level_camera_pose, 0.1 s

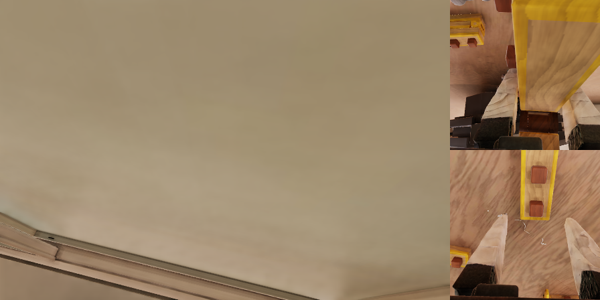R -267 872 490, -8 99 15, 89 0 45, 50. L -41 786 359, -7 88 47, -99 -10 5, 31. Camera 952, 0 89 46, 100 0 0
R433718373492599515589500545050 L490697340493588547401490505031

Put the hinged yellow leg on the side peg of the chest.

R433720373492598515589500545049 L490697340493588547401490505000
